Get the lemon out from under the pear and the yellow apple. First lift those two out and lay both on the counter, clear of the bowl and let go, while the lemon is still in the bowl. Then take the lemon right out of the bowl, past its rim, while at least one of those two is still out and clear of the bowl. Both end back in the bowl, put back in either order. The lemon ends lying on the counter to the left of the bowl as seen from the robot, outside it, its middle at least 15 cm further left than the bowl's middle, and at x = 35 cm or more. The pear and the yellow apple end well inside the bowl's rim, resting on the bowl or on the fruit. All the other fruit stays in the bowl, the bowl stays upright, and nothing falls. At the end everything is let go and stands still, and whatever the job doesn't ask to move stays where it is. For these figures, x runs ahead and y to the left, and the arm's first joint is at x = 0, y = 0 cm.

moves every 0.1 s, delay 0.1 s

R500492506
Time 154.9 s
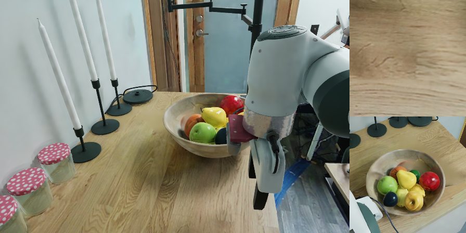C530 R531608345497600500514501599080e642494335

R500483512
R501471529500498500500
R501466541500496499500
R501466549500496499500
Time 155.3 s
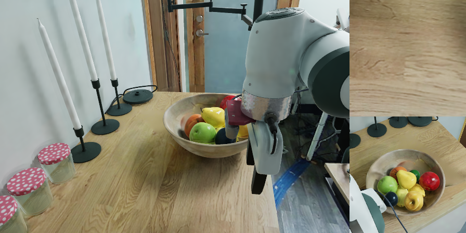C530 R531596358497600500510501599080e643494336

R499467549500496498500
R499471545500496499500
R499474543500496499500
R499479536500496499500
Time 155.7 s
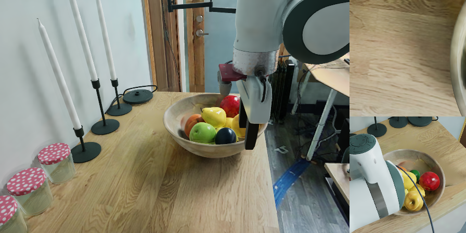C530 R531586375497600500506501600080e643494338

R500481531500497499500
R499482530500497499500
R500482532
R499482531500498499500
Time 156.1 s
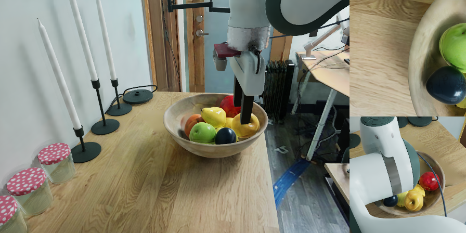C530 R530578388498600500502500600080e640494340

R499482530501497499500
R499482531501497499500
R500483530500497499500
R500490519
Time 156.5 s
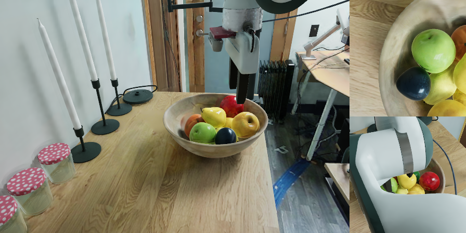C530 R530571400499600501497499600080e636494343

R499494512
R499494508
R500492513500499500500
R500492514
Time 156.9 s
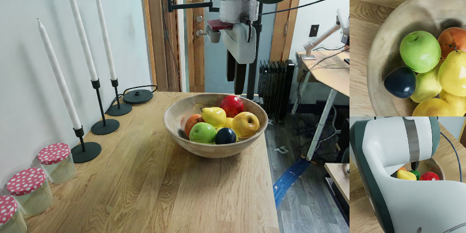C530 R530568405499600500496500600080e633494344

R499496508
R499496506
R500496507
R500495509
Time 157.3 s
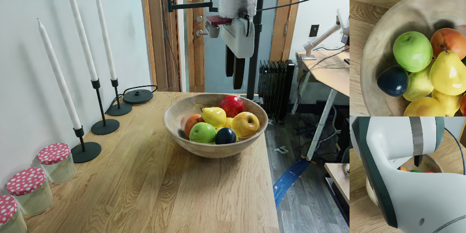C530 R529566408499600501496499600080e632495346

R500497506
R500497504
R500496505500499500500
R500496507
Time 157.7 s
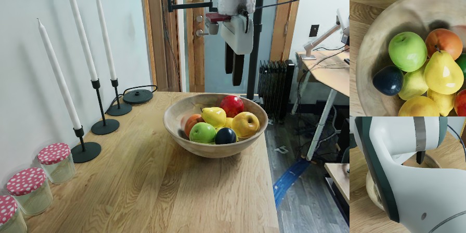C530 R529565410499600501496499600080e631495346

R500497507
R500498504
R500498502
hold
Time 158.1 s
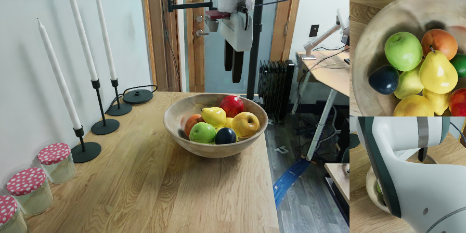C530 R529564412500600501495499600080e630495347

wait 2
R496507502
R492514504
R488523507499500500500
R487526508
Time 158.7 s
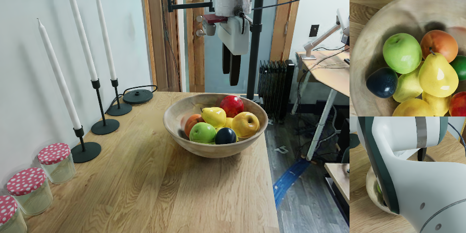C530 R527570413500600500495500600080e627496348

R487525508499499499500
R486525508
R487526506
R489527506499500500500
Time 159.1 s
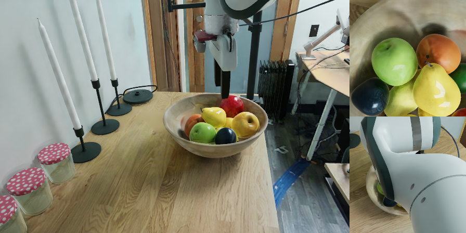C530 R521581416501600499495501600080e620498352

R494528503
R496528503
R498517501
R499511500
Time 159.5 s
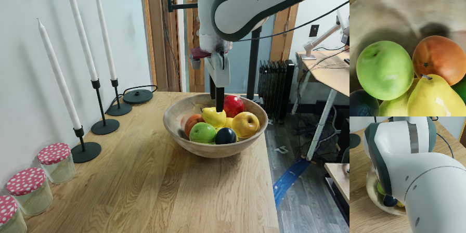C530 R519592417502600498495502600080e615499354

R500508499
R501514499
R500516500
R499514500
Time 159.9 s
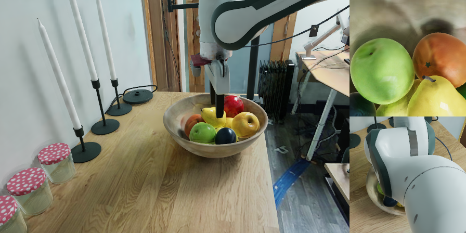C530 R520596417502600498495502600080e615499354

R500510500
R500509500
R500505500
R500505500
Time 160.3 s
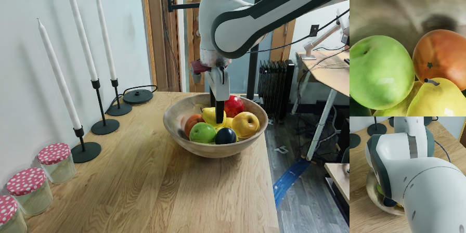C530 R520600417502600498495502600080e613500355

R500505500
R500508500
R500508500
R500505500500500500495
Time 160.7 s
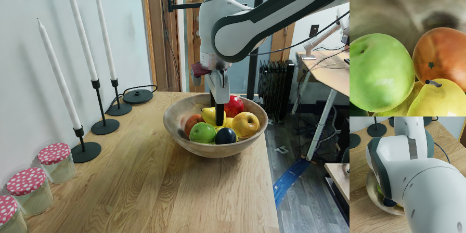C530 R520602417502600498495502600080e613500355

R500501500500500500495
R499499500500500500490
R500499500500500500490
R500500500500500500490
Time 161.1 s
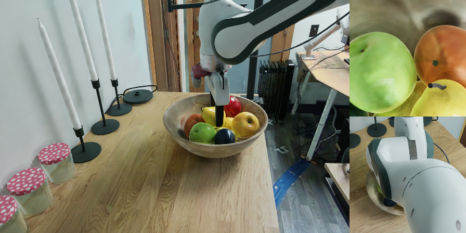C530 R520603417502600498495502600073e613500355

R500500500500500500490
R500500500500500500495
R500500500500500500495
R500500500500500500495
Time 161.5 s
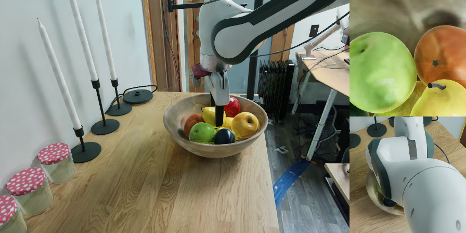C530 R520603417502600498495502600071e613500355

R500500500500500500505
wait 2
R500491500
R499482500
R496469494
R493465488500501500500
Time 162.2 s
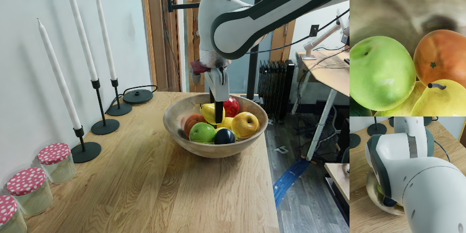C530 R519596416501600498494502600071e614500354

R487471480500503500500
R483479477500504500500
R481488474501504500500
R481489474501504500500
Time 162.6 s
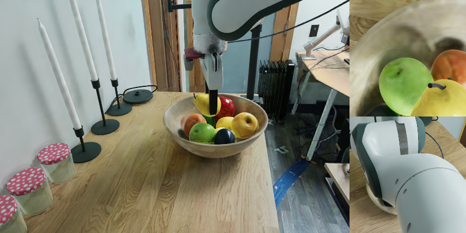C530 R512586407501600498499502600071e615499352

R482492473501504499500
R481493474500504499500
R480497473500504500500
R480499473501504500500
